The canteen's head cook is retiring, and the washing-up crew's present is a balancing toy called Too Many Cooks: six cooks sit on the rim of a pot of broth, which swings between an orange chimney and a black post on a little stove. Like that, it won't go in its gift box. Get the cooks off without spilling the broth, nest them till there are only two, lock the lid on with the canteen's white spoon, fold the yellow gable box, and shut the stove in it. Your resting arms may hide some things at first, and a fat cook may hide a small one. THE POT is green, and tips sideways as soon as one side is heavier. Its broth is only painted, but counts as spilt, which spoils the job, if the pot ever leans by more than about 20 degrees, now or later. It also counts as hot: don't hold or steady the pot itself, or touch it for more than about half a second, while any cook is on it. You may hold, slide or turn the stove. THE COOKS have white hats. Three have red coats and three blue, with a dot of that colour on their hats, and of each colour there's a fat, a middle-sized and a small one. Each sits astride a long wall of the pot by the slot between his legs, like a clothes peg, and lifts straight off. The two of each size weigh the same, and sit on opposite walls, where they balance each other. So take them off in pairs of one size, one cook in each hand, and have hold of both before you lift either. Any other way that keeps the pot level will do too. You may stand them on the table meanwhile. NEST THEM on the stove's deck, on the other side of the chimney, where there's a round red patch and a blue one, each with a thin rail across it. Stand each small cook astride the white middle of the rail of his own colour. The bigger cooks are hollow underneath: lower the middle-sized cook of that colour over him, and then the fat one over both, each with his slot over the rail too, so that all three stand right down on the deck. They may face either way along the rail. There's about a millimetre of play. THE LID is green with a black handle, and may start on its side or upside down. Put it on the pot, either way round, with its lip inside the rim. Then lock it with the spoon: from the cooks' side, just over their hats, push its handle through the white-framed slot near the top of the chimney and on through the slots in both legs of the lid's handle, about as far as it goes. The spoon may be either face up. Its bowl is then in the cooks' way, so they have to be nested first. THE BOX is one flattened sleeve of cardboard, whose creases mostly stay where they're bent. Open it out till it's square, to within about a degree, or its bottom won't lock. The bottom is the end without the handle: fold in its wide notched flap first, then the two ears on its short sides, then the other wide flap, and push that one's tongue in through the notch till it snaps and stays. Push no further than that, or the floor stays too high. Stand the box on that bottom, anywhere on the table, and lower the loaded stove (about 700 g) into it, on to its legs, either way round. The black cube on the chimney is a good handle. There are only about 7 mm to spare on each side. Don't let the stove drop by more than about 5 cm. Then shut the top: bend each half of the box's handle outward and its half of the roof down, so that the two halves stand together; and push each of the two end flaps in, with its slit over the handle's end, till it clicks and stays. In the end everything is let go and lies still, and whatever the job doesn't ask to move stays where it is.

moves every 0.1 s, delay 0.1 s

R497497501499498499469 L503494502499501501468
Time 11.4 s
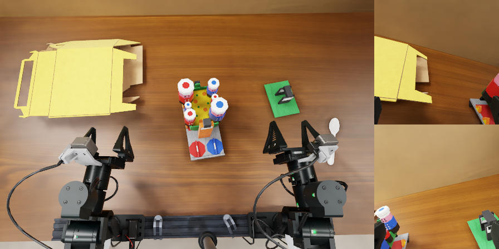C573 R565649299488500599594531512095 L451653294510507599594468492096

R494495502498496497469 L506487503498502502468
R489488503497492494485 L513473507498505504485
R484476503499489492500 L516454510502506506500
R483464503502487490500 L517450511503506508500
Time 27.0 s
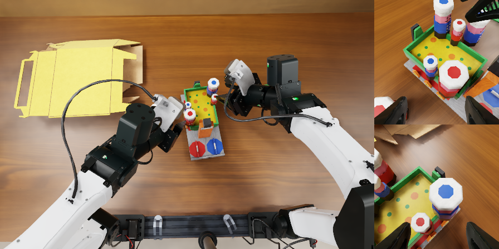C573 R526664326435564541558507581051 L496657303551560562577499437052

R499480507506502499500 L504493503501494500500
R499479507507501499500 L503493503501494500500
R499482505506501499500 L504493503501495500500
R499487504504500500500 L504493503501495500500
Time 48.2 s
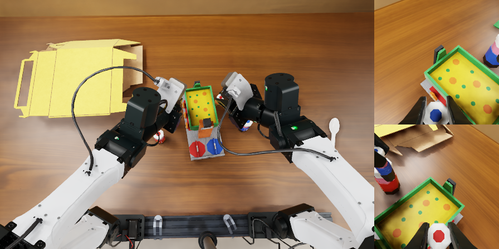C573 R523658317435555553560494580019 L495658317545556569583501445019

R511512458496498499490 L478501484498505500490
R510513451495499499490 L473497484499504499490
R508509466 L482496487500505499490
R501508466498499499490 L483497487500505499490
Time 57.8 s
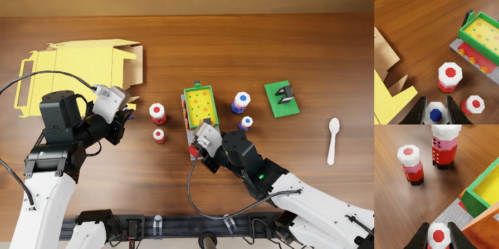C573 R507679292435559547559500581019 L464651307547561563580499441019

R507514494498501497490
R507514494498501497490
R506512495498501498490
R504508496
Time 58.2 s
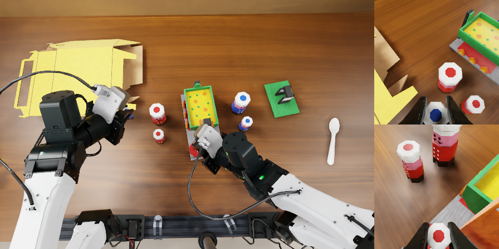C573 R508681291435560547559500581019 L464651307547561563580499441019

R502504498
hold
hold
hold
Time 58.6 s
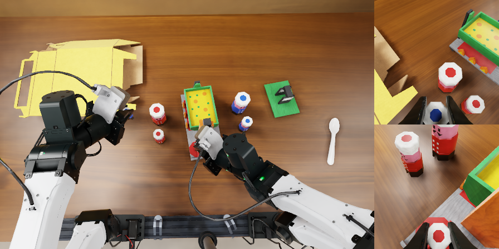C573 R509682291436561547559500581019 L464651307547561563580499441019

R500500499500500500514
R500500499500500500510
R500500499500500500506
hold
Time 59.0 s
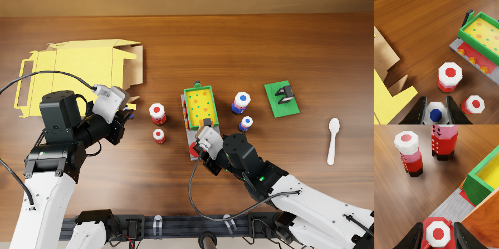C573 R509682290436561547559500581029 L464651307547561563580499441019

hold
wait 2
R497487503501499502500
R494475505503499503500
R496465503503499504500 L507507494498499500490
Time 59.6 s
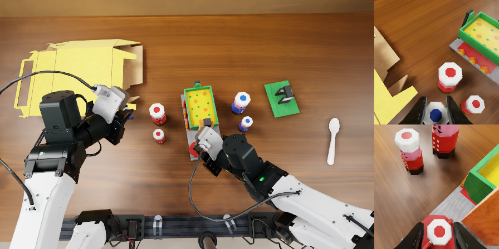C573 R509683290437563546559500581028 L464651307547561563580499441019

R496454503504498506500 L514514488495499500490
R498445503504498506523 L524512481495498500490
R499441503504498506523 L532511476495498500490
R498446505504498506511 L527509480495497500490
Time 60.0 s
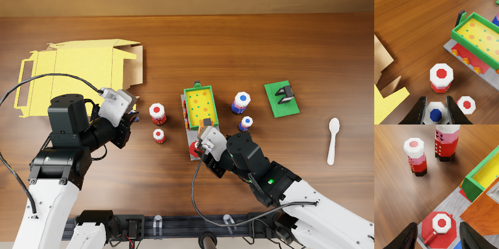C573 R511674288437563545558501581045 L469651304548561563580500440019

R500445507505498506500 L523508483496495500490
R503446507504498504500 L523511485495495501490
R503439507505498504500 L525510484496495501490
R501446507506498505500 L516511489496494501490
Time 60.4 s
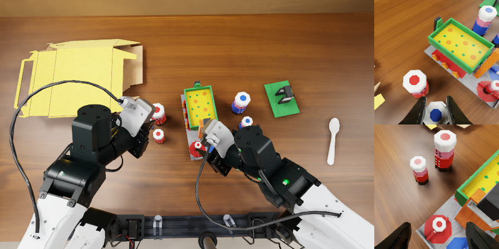C573 R512660288436563544559502581051 L482648298550561562578500438019

R503447507506498504500 L516515491497493502490
R507449506504498503500 L521519492497494502490
R508441507505498504500 L527521490497495502490
R504450506506497505500 L515521494496494503490
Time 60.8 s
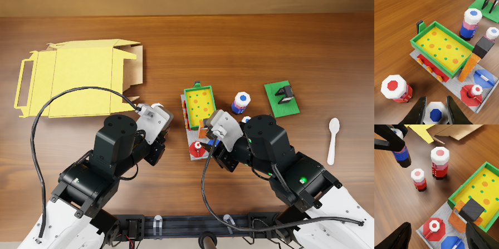C573 R515648290437563545559502580051 L491648294551560562578499437019

R508456506505497504500 L516526496496493503490
R514461507503497502500 L522528496498494503490
R515460509503497502500 L525531493498495503490
R517462511505496502500 L524535494497495504490
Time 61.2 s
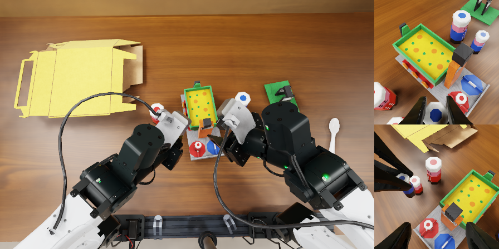C573 R519640291437562546560502580051 L499651292550560562578499438019

R521469511504496502500 L525536496498494504490
R523473511505495502500 L524537497498494504490
R526477512505494502500 L523539496498495504490
R529481513506494502500 L524539496499495504490
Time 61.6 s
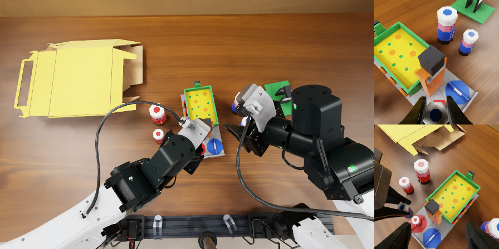C573 R528634296438562547562503578051 L511658291550561562578499438019

R527484512506493502500 L522537495499495504490
R523495509505492502500 L518534497499496504490
R522504508504492503500 L516527501500496502490
R520510506503493503500 L514522502500497502490
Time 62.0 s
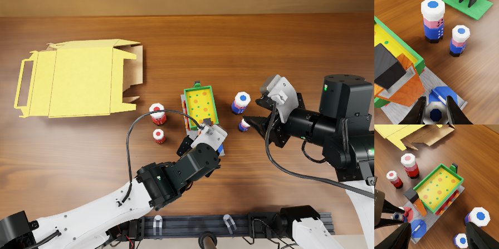C573 R539635300438562548563503578051 L520666291549561562579500439019

R519520506502493502500 L511520505501498501490
R517528506503493502500 L510515508
R513524505503494502500 L506512507
R508526503503495502500 L502511504
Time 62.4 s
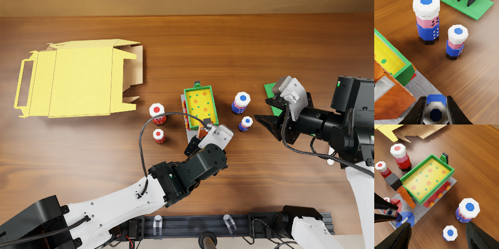C573 R547644303437562547562503579051 L525672292548561563580499439019

R506529502503495503500 L501505502
R506536501502496503500 L501503501
R507539501501497502500 L501503501
R506539500501498502500 L501503501
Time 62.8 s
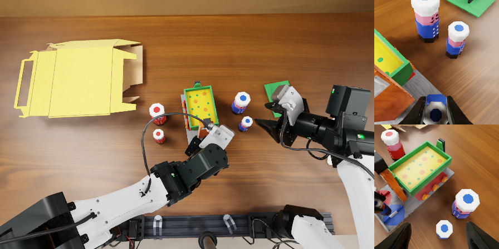C573 R550656305436561547560501580051 L525673292548561563580499439019

R506538500 L500503502
R505529499 L500502502
R504524498499498502500
R503519499
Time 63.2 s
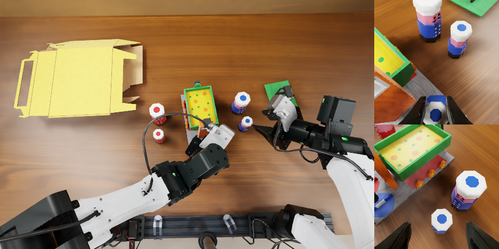C573 R551667305437562547560501580051 L525673293547561564580500440019

R503519500
R503516499
R503513499
R502509499
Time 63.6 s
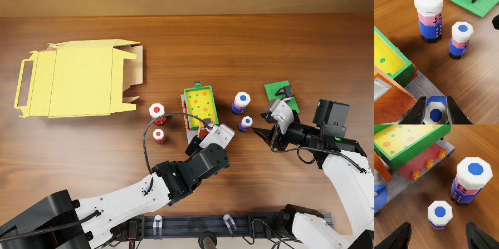C573 R552674305437562547560500580051 L525673293547561564580501441019

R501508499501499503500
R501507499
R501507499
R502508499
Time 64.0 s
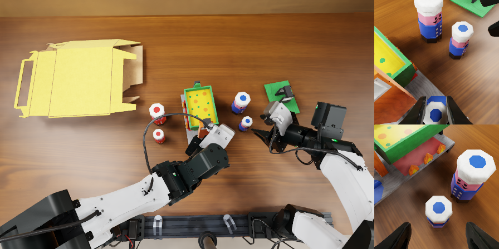C573 R553677306438562547560500580051 L525673293547561564580501441019

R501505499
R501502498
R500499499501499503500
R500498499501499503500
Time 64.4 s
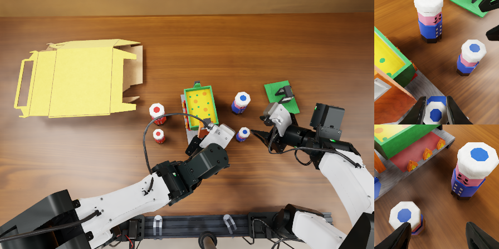C573 R553679306438562547560500580051 L525673293547561564580501441019

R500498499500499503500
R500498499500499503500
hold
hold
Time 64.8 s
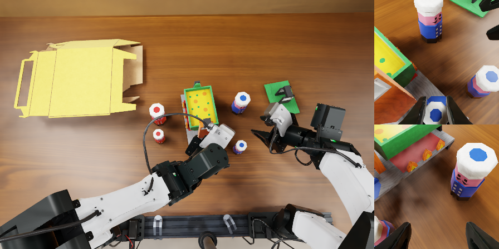C573 R553679306437561547560501580051 L525673293547561564580501441019

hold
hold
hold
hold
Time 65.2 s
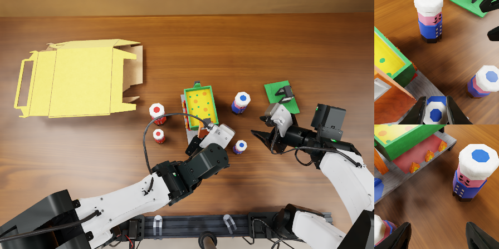C573 R553678305435560547560502580051 L525673293547561564580501441019

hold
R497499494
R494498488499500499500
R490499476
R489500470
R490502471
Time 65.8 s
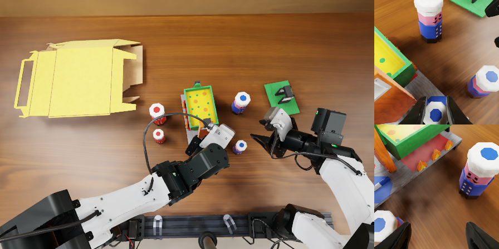C573 R552678301435561546559502580051 L525673293547561564580501441019

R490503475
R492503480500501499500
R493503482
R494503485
